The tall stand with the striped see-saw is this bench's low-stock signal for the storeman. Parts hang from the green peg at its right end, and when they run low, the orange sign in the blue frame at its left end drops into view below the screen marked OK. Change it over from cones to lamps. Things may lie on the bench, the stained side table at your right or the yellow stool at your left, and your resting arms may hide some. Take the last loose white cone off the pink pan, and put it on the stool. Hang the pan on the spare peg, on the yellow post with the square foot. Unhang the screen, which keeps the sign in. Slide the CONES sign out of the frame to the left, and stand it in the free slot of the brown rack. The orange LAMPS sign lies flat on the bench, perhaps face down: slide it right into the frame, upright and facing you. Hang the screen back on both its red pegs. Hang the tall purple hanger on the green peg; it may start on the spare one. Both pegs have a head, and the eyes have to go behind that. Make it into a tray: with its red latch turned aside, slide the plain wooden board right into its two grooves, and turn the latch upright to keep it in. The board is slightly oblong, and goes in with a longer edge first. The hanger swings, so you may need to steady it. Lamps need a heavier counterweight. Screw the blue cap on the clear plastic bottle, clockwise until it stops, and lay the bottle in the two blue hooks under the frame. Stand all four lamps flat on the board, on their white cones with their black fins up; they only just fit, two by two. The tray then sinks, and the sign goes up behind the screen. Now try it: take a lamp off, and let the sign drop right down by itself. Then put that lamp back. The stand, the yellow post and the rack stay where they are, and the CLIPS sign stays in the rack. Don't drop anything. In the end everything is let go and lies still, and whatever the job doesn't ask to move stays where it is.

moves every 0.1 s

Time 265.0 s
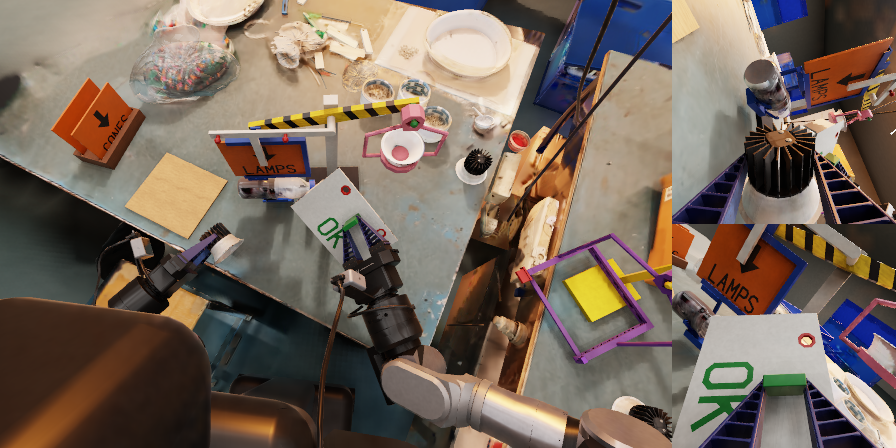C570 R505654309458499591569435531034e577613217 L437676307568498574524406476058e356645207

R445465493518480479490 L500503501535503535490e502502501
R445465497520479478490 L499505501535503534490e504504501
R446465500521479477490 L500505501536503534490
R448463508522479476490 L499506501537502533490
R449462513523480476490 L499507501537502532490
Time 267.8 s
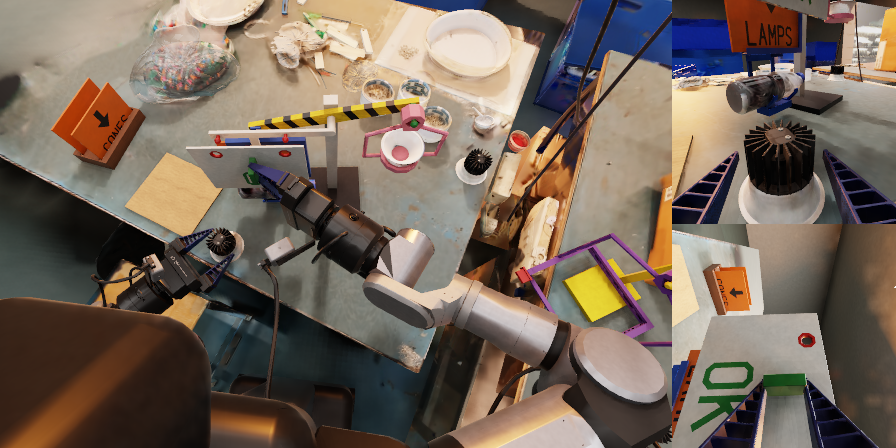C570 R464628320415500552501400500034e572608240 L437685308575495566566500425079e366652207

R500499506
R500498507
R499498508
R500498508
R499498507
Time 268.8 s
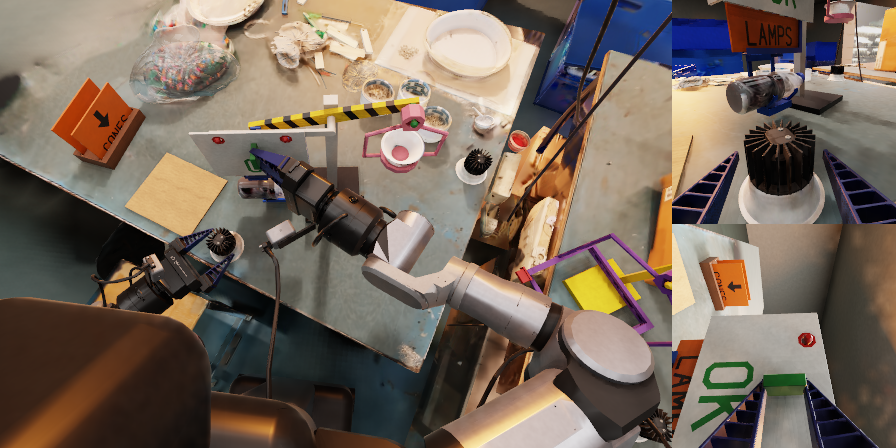C570 R464628328415500553500400500034e570607245 L437685308575495566566500425079e366652207

R500500502
R499501501
R499500500
hold
hold
hold
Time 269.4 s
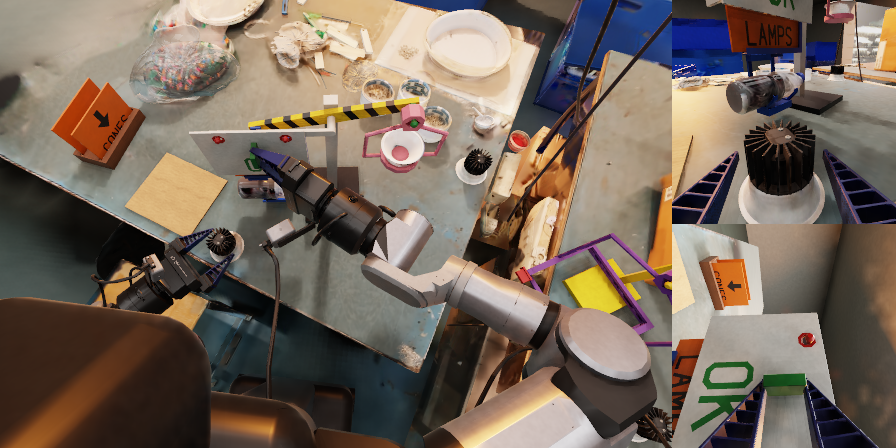C570 R464628328415499552501400500034e570607245 L437685308575495566566500425079e366652206

R500500500499499500521 L491500492
R500500500499499500521 L483500485
R508499483499502501515 L478499481
R514500465497503503500 L478496481
R522503471485509514500 L481487484499500501511
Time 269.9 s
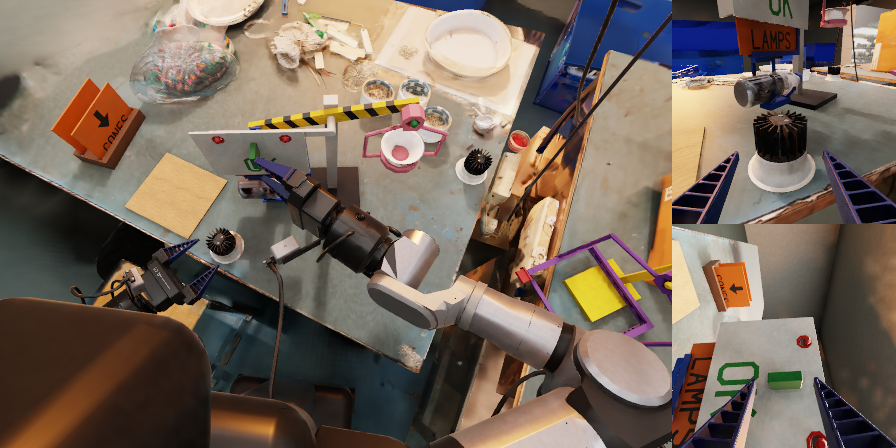C570 R468628320417498556506400505054e573607238 L429684300575495566566500425081e363647201

R530502488476516524500 L484478487499500501511
R532506498471518527500 L490478491500500500506
R531508502471517527500 L494484494
R529509507471515530500 L497492497
R528510511471513532500 L499498498
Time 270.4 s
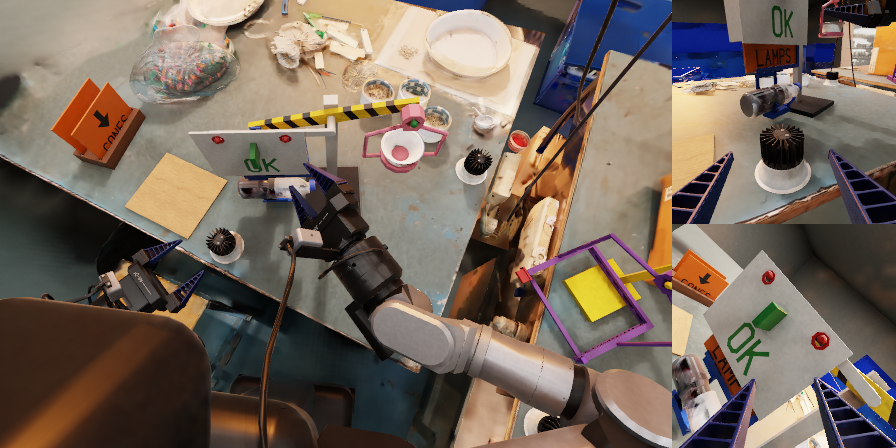C570 R485633322440498580558430542054e577608228 L425676297575495566566500425089e358641196

R523504517471509535500
R517498520471506538500
R518491516473505540500
R521487510475504542500e503505481
R527484503476505542500e503506470
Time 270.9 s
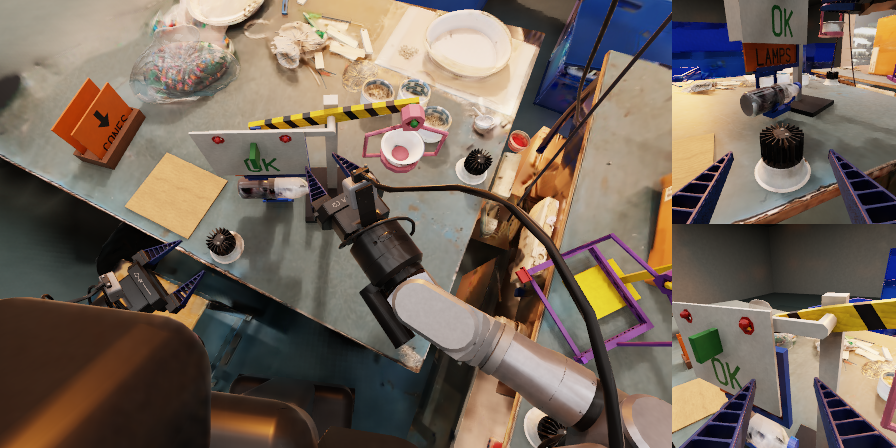C570 R495630328448501585585513551054e578607222 L425676297575495566566500425089e359641196

R533481498476507542500
R537479495478509542506
R540479496479510542506
R544480500480509543500
R548480503481509544500
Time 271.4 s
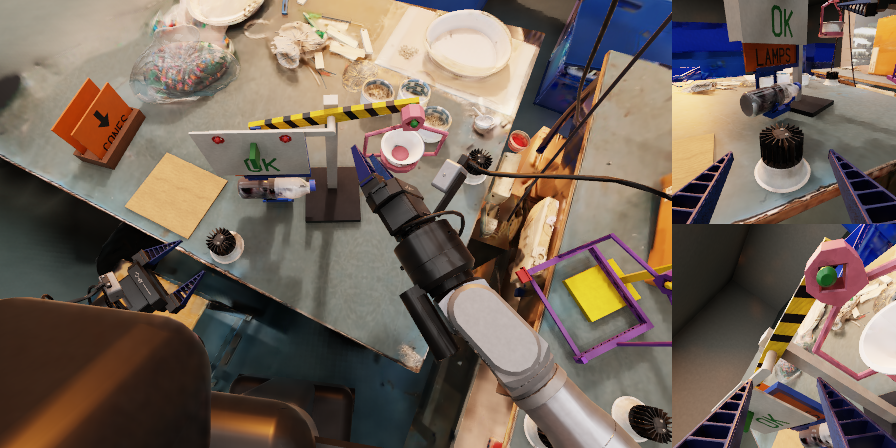C570 R514620327461502592548585519059e578609205 L425676297575495566566500425089e359641196

R558484505482506543500
R562487505484501543500
R548493506491501528500
R529497504496502512500
R509500502498500505500
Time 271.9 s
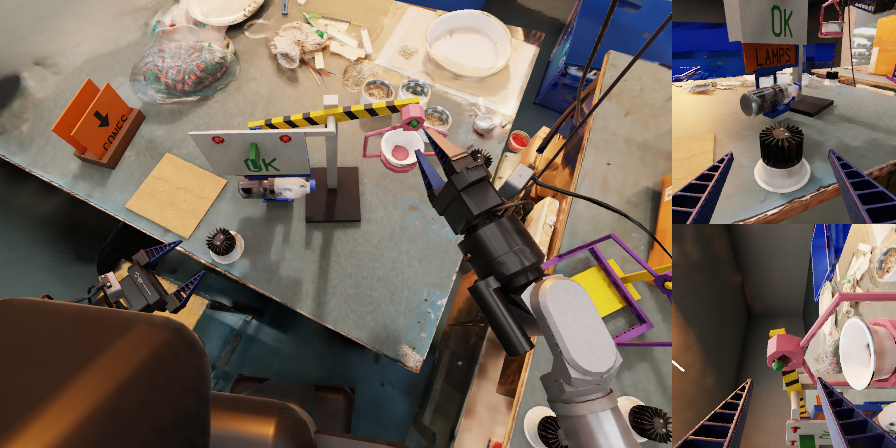C570 R535616328463500593501600501059e576612198 L425676297575495566566500425089e359641196

R503500501
hold
hold
hold
hold
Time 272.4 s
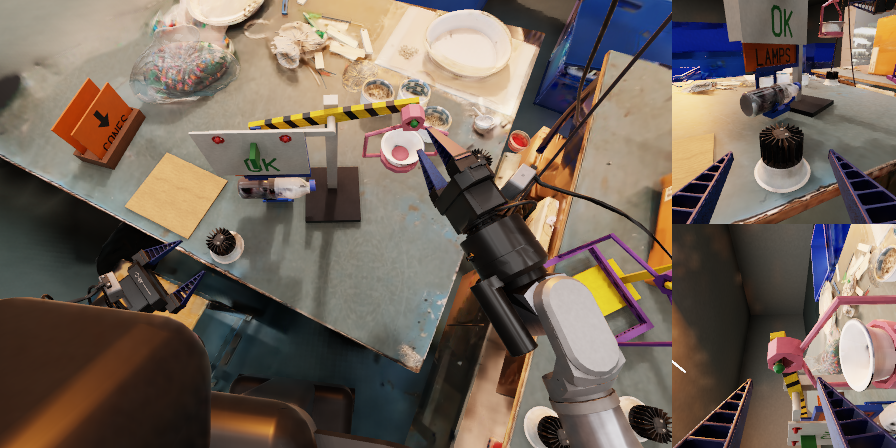C570 R536616328463500593501600500059e576612199 L425676297575495566566500425089e359641196

R497500510
R494499517
R494498518
R495499514
R497500511
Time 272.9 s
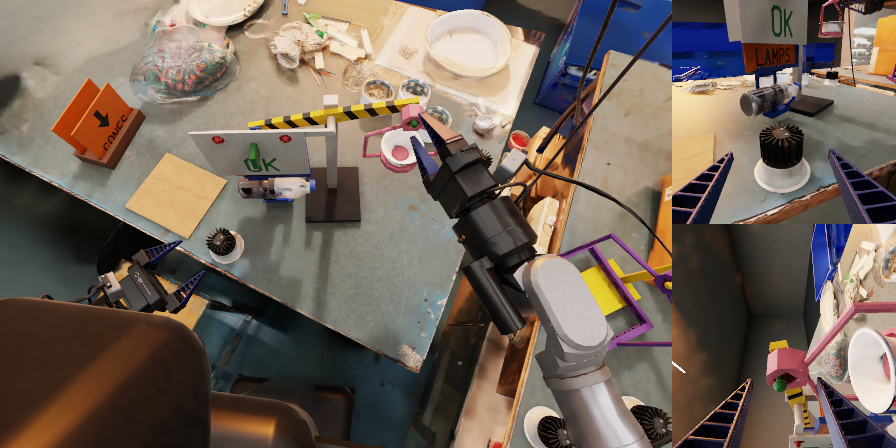C570 R533615335462500593500600500059e577612205 L425676297575495566566500425089e359641196

R498500507
R499500506
R498500507
R498500508
R498500508
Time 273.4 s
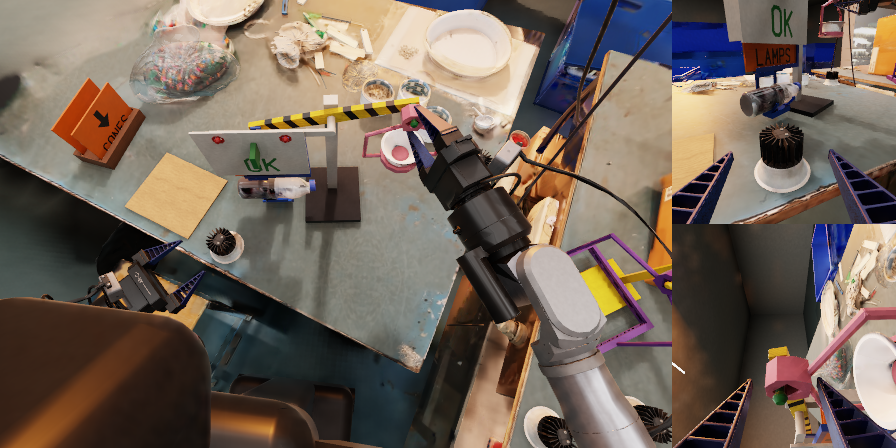C570 R532615338462500593500600500059e577612209 L425676297575495566566500425089e359641196

R499500505500501501467
R500500502500501501467
R499500500500500500480
R499499500500500500488
R499499500500500500488
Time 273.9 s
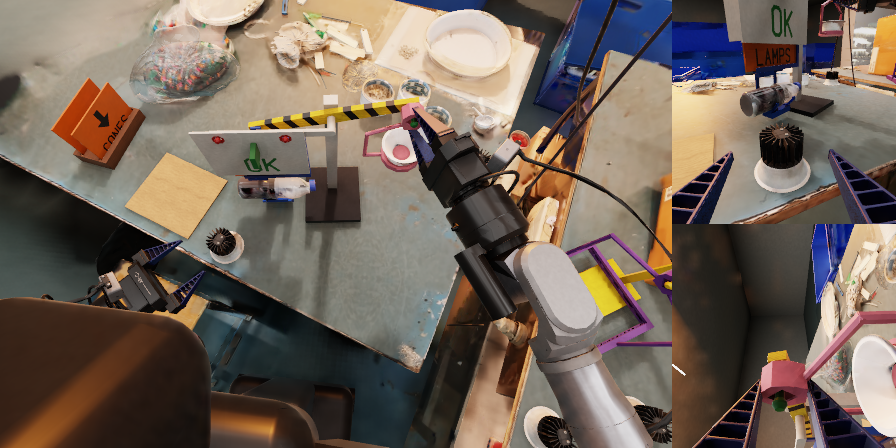C570 R532615339463500593500600500040e577612210 L425676297575495566566500425089e359641196

R500500500500500500488
R500498500
R500497500
R500497500
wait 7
R500501499
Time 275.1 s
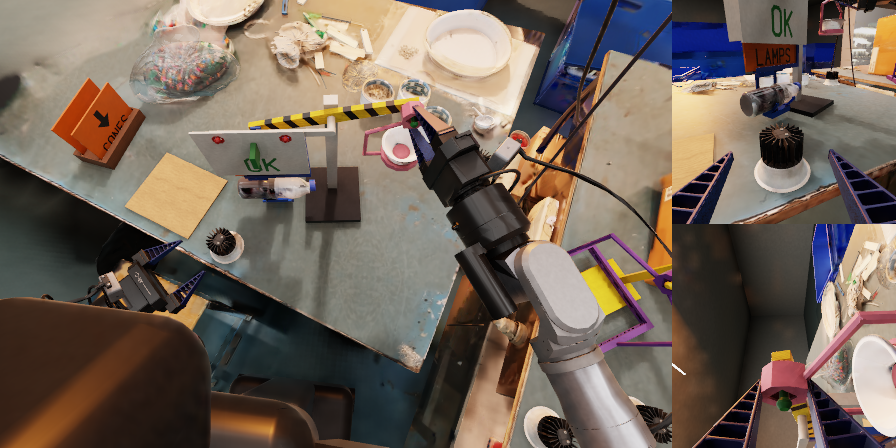C570 R532615339463500593500600500040e577612210 L425676297575495566566500425089e359641196

R501502498
R501501496
R500501494
R499500492
R499500492
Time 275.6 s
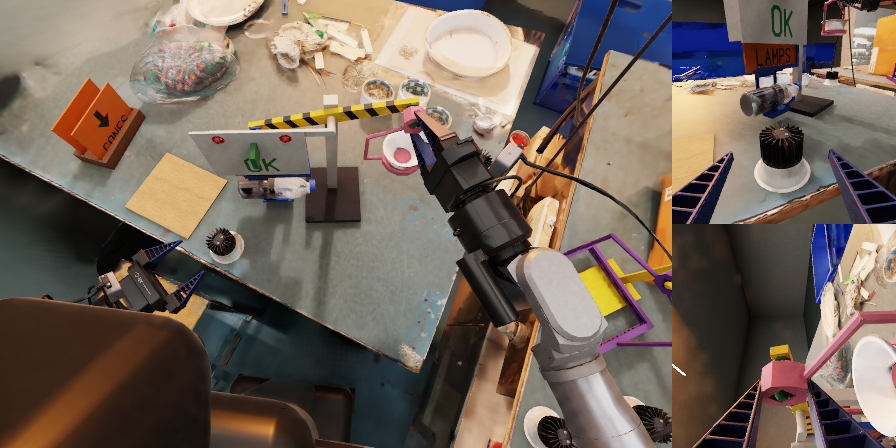C570 R532615337463500593500600500040e577612207 L425676297575495566566500425089e359641196

R499500492
R499501492
R499501492
R500500492
R500500492
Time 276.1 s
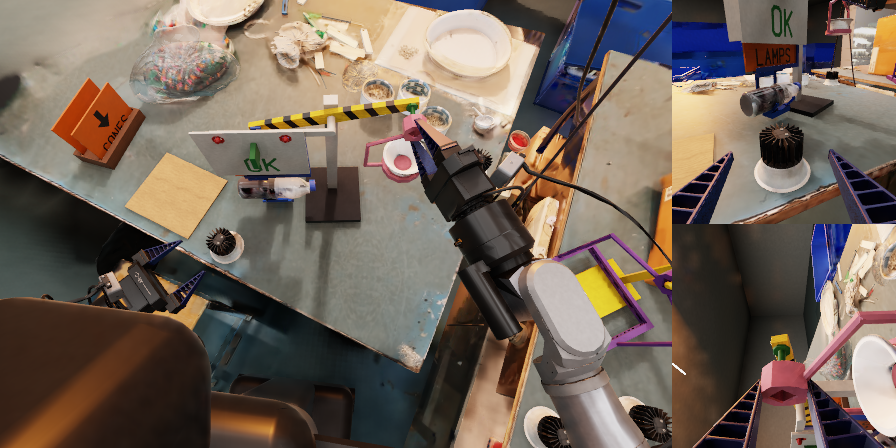C570 R532615333463500593500600500040e577612203 L425676297575495566566500425089e359641196

R500500492
R499500492
R499500492
R499500493
R500500496
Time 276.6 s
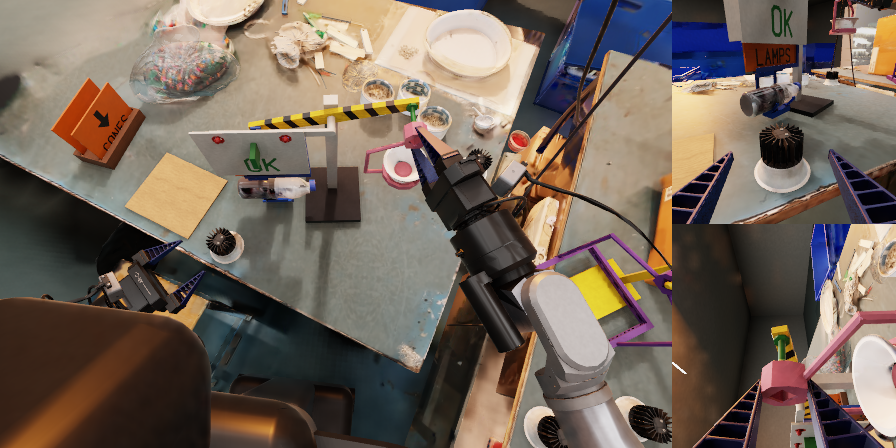C570 R532615329463500593500600500040e576611200 L425676297575495566566500425089e359641196

hold
hold
hold
R481501487500499500490
R463502476500497500490
R443503479500493500490 L503486498499513503500
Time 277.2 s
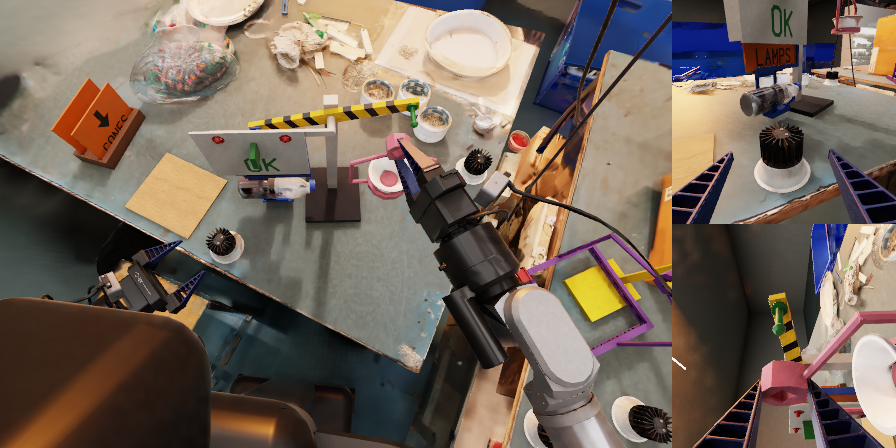C570 R522616324461500592500600500040e576612198 L425676296577496563563500423089e356639199

R436503488500490500490 L506472495498526506500
R430505487500484500490 L510462495499531508500
R432506483500481500490 L513463495498531508500
R436508478500476500490 L523461496499531510500
R440510474500472499490 L532459497500530512500
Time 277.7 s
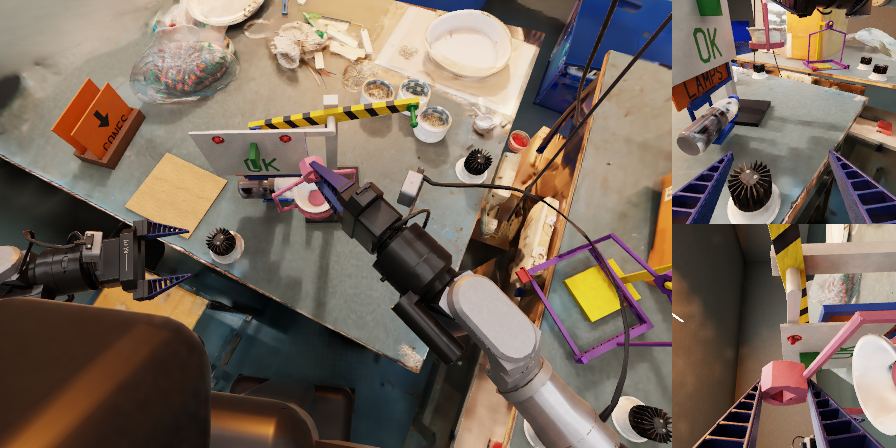C570 R488618314432500574499600500040e577614209 L433658293598513515515500401089e338621229

R459512473500471499490 L545458496501528513500
R473513471500470499490 L552459498502526515500
R491513470500470500490e500494527 L557460498503524515507
R501511467500470500490e499494528 L559462497504523515507
R514510463499470500490 L564477493505517514500
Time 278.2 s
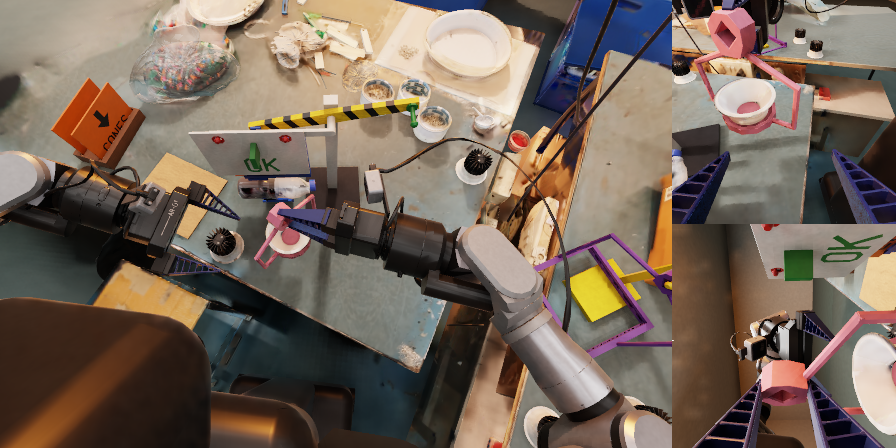C570 R479624296403500525500600500040e576613223 L460641291589539475474499404095e346609265

R521508459499470500490 L567491491506512514500
R518506474499480500490 L546498490504508509500
R510504487499490500490 L524498495503504504500
R504502495499496500490 L508501500e508492507
L503499500e503494503
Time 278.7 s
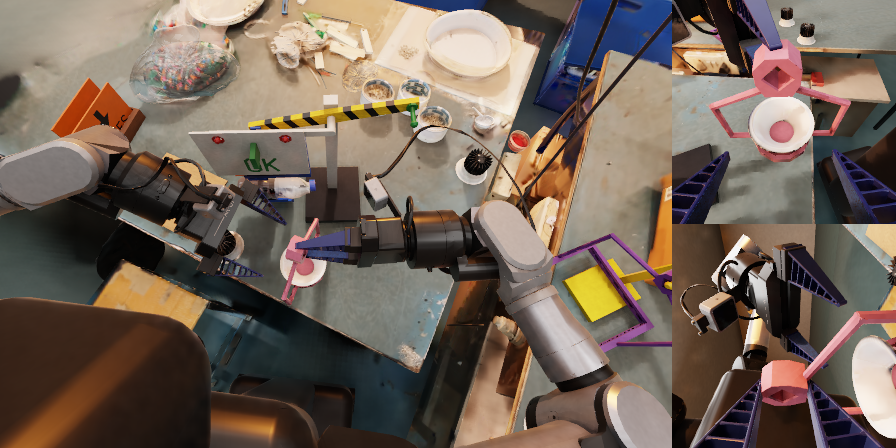C570 R485626285400500500500600499040e575614229 L476639289581550470465500406096e361605281

hold
hold
hold
L511505497
L521511492499500500500
L526513488498500499500
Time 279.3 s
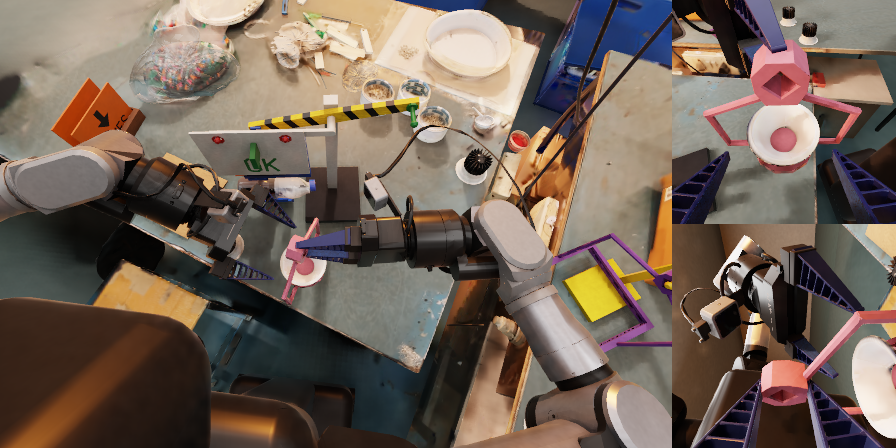C570 R485626285400500500500600499040e575614229 L481642287582549470466500406096e364606283

L525513488
L521511490
L516509492
L508504496500500499474
L503501499500499500474
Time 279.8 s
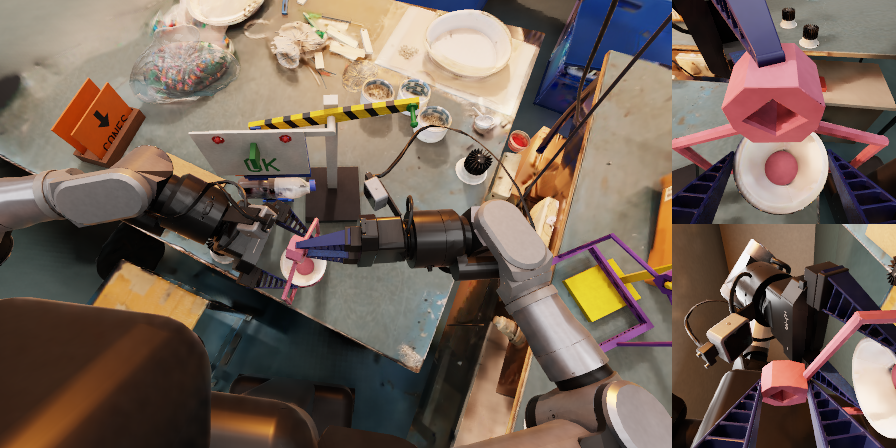C570 R485626285400500500500600499040e575614229 L489647284582549470466499406084e369609285

L501500499500500500485
L500500499500500500489
L500500499500500500489
L500500499500500500489
L496493501
L491486503
L482487508
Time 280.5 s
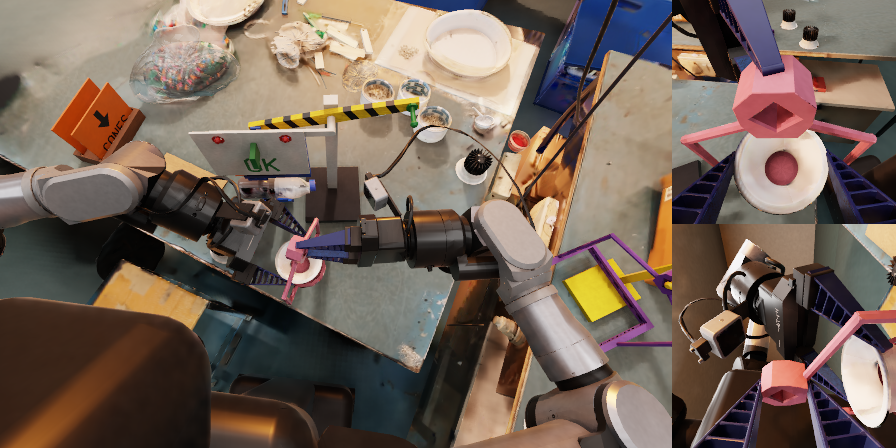C570 R485626285400500499500600499040e575614229 L486643285582549470466499406081e367607285

L476494509
L477499509
L487499506
L490499505
L488499504
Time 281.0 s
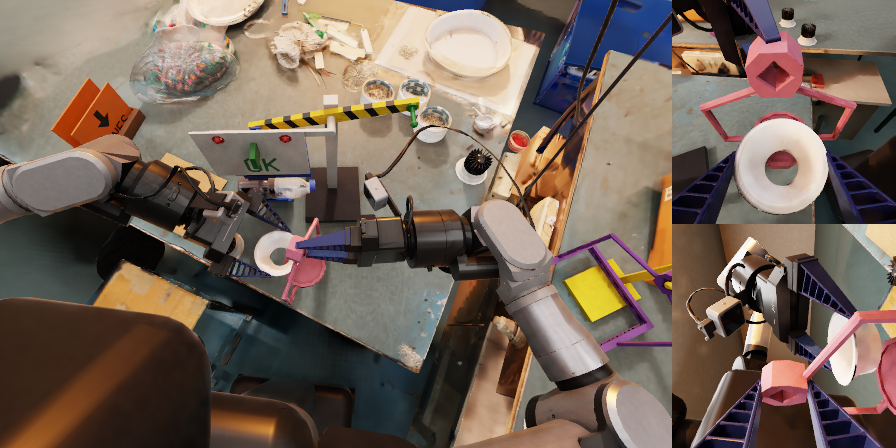C570 R485626285400500499500600499040e575614229 L478642288582549470466499406081e361606281

L488499505
L491499504
L492499504
L493500504
L493500504
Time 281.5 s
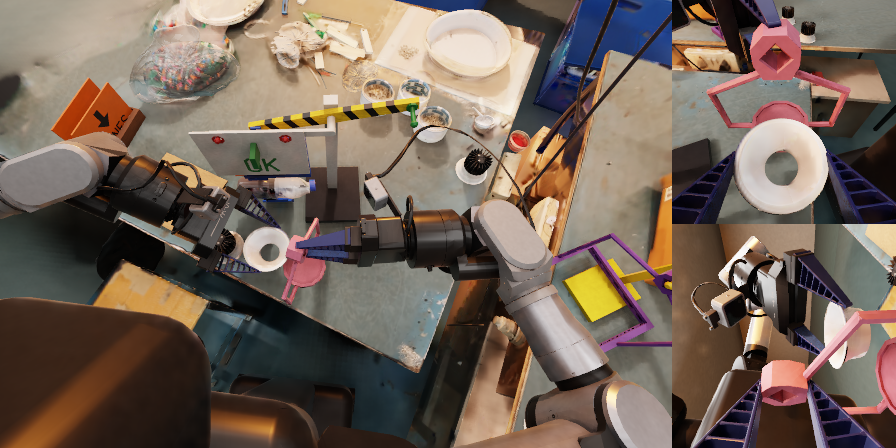C570 R485626285400500499500600499040e575614229 L473642289582549470466499406081e359606279

L493499503
L494499503
L497500502
hold
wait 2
R501522505500510500490 L493518513500486499490
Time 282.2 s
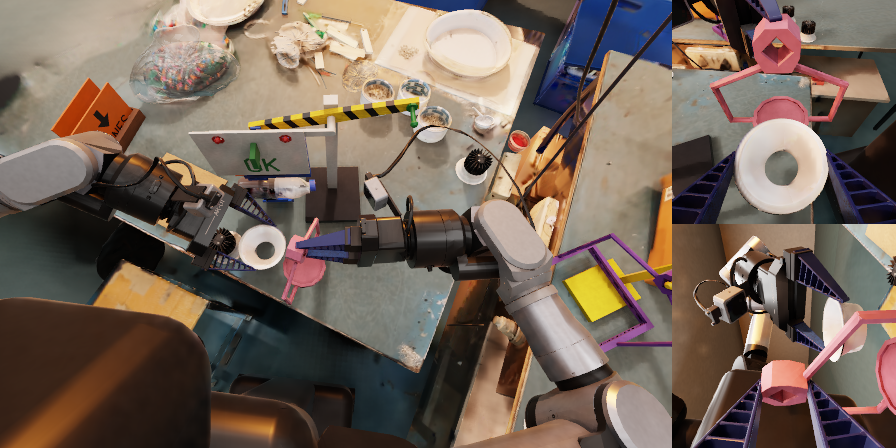C570 R485627286400500502500600499040e574615228 L471643292584548474470500405081e356606277

R501544511500520500490 L486537526500472499490
R503557510499524500490 L472547527499468500490
R502555510499523500490 L465544528499470499490
R502555510498523500490 L459538533499474499490
R502553511499523500490 L457532537499477499490
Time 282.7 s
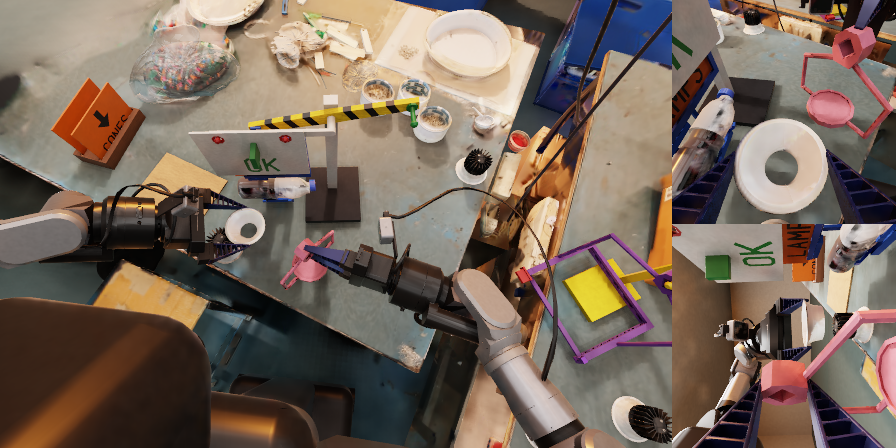C570 R486654293409500542499600499040e572625212 L456663310587546519522500402081e343605262

R502544506499515500490 L452521543500478499490
R501534502499507500490 L448514543500480498490
R501522501 L444515537500479498490
R501513499 L440521529500478499490
R501506499e501499502 L440527506499479500490
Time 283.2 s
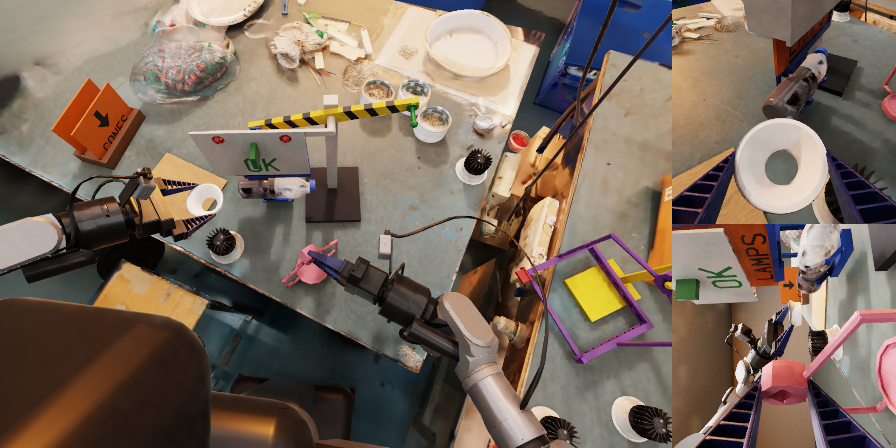C570 R487666294414500552499600498040e567633207 L428672327574544551556500417081e337607248

R500504499 L441530490499479500490
R500503499 L443526472498478500490
R501502500 L444517465499475500490
R501501500501500499521 L445511461500473500490
R501501500501500499521 L445508460500471499490e504499432
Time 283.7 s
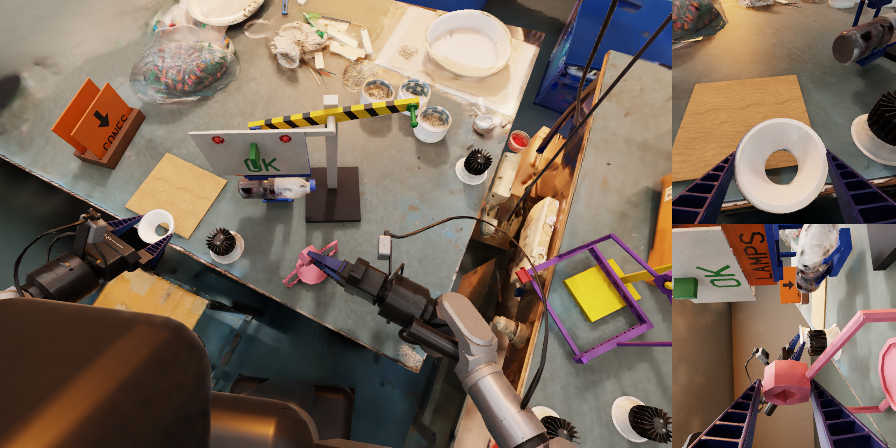C570 R487667294414500551499600499051e567633207 L398682314545544578587500450081e333607222

R500501500500500499515 L450521462498474499490e512515433
L453534466497477500490
R518501491499502499500 L458544470497481501490
R537501483499503499500 L462551470496482500490
R539502499495515494500 L466555471497482500490
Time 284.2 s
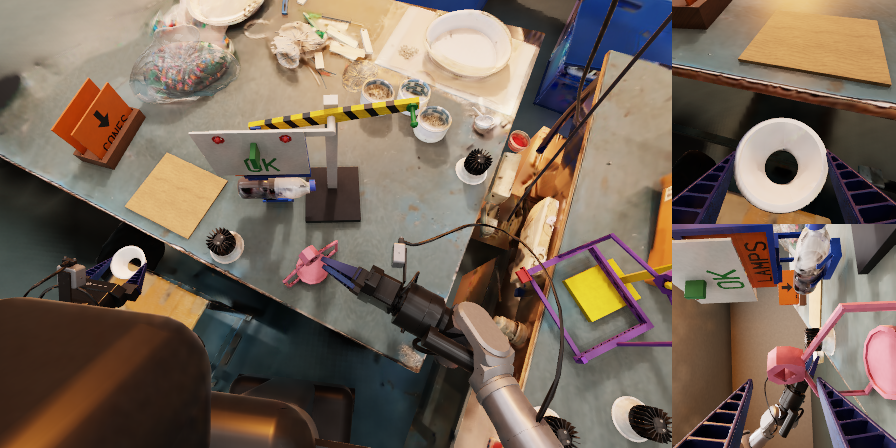C570 R496667292418503556502600497059e569629201 L376701298513547587599499486081e344619196

R533503519492526489500 L468556473498481500490e544543464
R528496521491528489500 L471558474498481500490e546543474
R530493520491529490500 L472559475499481500490
R540489515493530491500 L475559475499482500490
R550486511495530493500 L477560473499482500490
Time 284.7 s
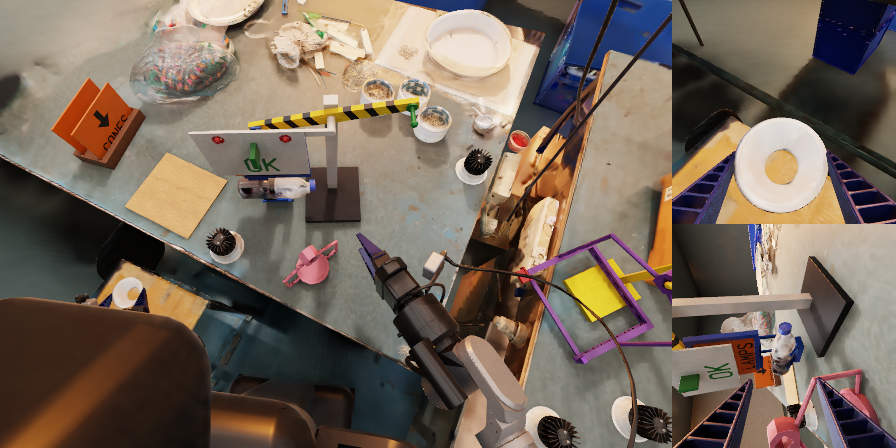C570 R516666302460526588513596477059e568620184 L361730285484549586598498520081e363639188

R561486506497529495500 L478559471499482501490
R566485502499527496500 L480559468498483501490
R570486496500525497500 L488540478498489501490
R570485493501523498500 L494521489499495501490
R570485488502522499500 L498507498
